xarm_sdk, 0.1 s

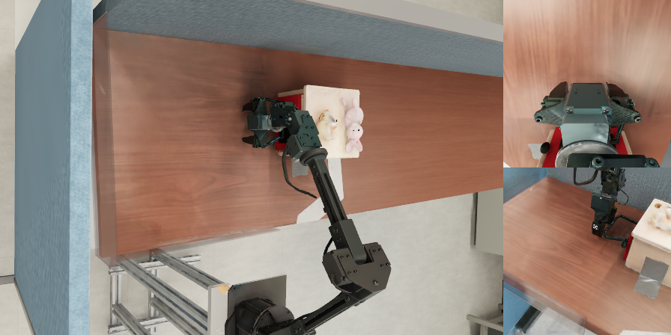R 405 8 25, -1 0 -100, 100 4 -1, 52. Camera 356 493 762, -5 -55 -83, 1 -83 55
arm.set_servo_cartesian([405.5, 8.3, 24.7, -179.5, -0.1, 92.2])
arm.set_gripper_position(833)

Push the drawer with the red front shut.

arm.set_servo_cartesian([407.0, -5.4, 28.7, -180.9, 0.1, 91.3])
arm.set_gripper_position(850)
